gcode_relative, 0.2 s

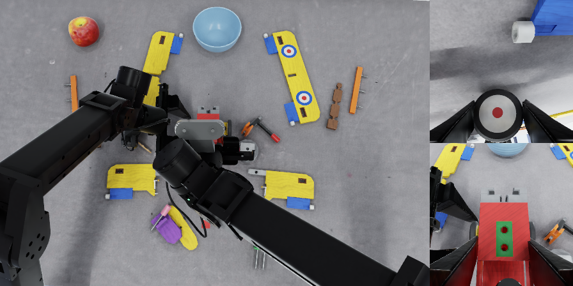R 384 8 120, 77 -1 -63, -1 -100 0, 44. L 435 58 25, 13 -64 -76, 98 -2 18, 44. Camera 145 -8 766, 32 0 -95, 1 -100 0

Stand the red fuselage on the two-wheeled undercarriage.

T1 G91 G1 X1.0 Y0.0 Z-3.8 A0.0 B0.0 C0.0 S31.7
T2 G91 G1 X0.0 Y0.0 Z0.0 A0.0 B0.0 C0.0 S31.7
